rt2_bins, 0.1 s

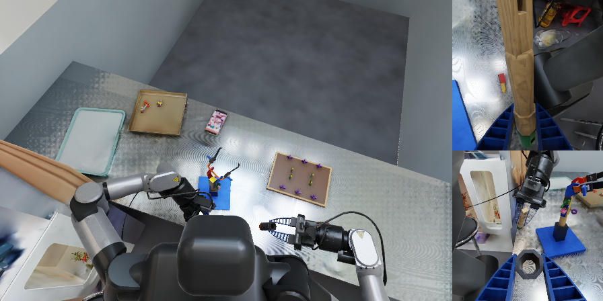R 174 -221 247, 23 92 -31, 97 -23 1, 30. L 211 30 115, -49 -49 -72, -86 40 31, 24. Camera 30 -36 1193, 43 -1 -90, 1 -100 2

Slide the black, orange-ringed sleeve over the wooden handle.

0 133 144 136 135 121 145 255 128 128 128 128 128 128 255
